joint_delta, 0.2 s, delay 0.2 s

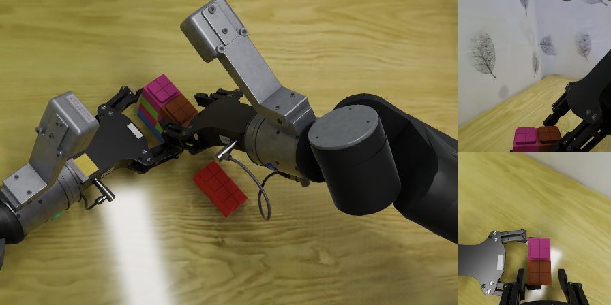R joints 41 21 -66 -99 79 50 -45, 449 75 78, 50 39 -78, 61 -79 0, 47. L joints 4 17 5 -80 -10 -9 -50, 460 102 50, 61 -78 -16, -79 -62 0, 63. Camera 152 199 713, 35 -24 -90, -8 -97 23

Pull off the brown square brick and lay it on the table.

R504493499505501503495458 L500500500500500500500460
